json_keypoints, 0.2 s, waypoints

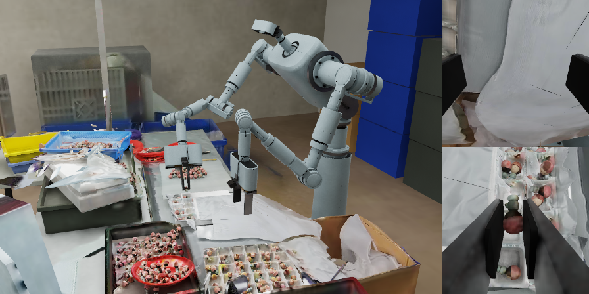R 579 103 89, 9 56 -82, 99 -15 1, 15. L 456 407 134, 1 -1 -100, 1 -100 1, 88. Camera 999 1680 857, -32 -88 -34, -94 34 0
{"right": {"points": [568.1, 35.4, 187.2, 561.6, 105.8, 88.6, 596.6, 100.5, 88.9]}, "left": {"points": [454.5, 408.7, 254.0, 456.3, 353.5, 134.6, 455.3, 461.3, 133.4]}}

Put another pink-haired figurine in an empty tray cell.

{"right": {"points": [571.8, 39.4, 187.9, 566.4, 109.8, 89.5, 598.8, 104.9, 89.7]}, "left": {"points": [454.8, 409.1, 254.5, 456.8, 354.0, 135.1, 455.6, 461.6, 133.9]}}
